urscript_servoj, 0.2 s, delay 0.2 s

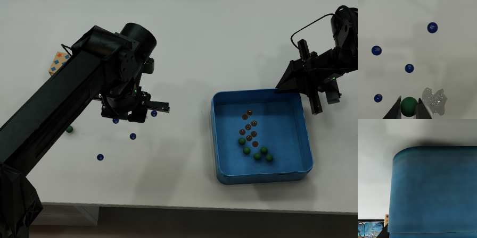R joints -1 137 118 -73 -41 84, 458 -193 56, -5 66 -75, -100 -7 1, 3. L joints -27 121 109 -76 -1 -16, 371 120 97, 1 -2 -100, -19 -98 1, 15. Camera 26 0 872, 40 3 -91, 2 -100 -2
servoj([-0.0089, 2.3992, 2.0636, -1.2821, -0.7236, 1.4583]) # right
rq_move(247) # right
servoj([-0.4710, 2.1050, 1.9012, -1.3247, -0.0101, -0.2862]) # left
rq_move(212) # left

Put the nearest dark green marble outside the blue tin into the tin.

rq_move(255) # right
servoj([-0.6144, 2.1704, 2.0045, -1.3417, -0.0284, -0.4483]) # left
rq_move(255) # left
